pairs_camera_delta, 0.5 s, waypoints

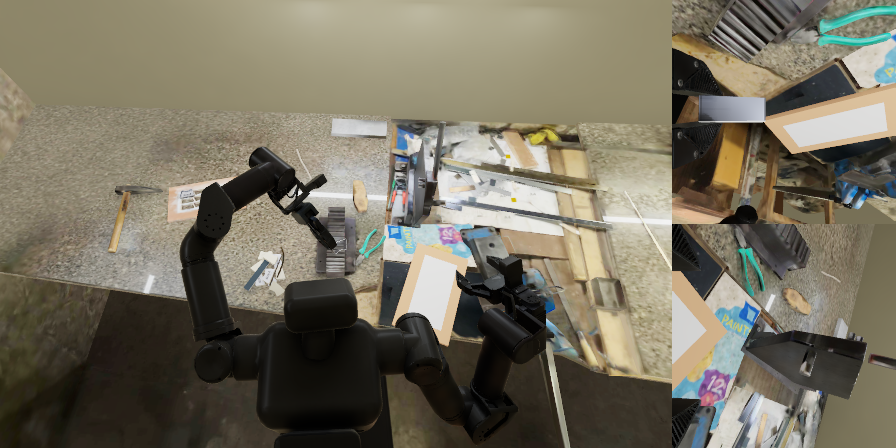R 405 121 1092, -31 -39 87, 91 -38 15, 103. L -19 68 1178, 59 75 31, 44 3 -90, 23. Camera 1289, -2 -47 -88

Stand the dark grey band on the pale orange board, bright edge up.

R: position x=+1 y=-43 z=-4 rotation rx=-1.0 ry=+11.2 rz=-12.3 | L: position x=+3 y=-1 z=+0 rotation rx=+0.0 ry=+0.4 rz=-0.2 grip=-11
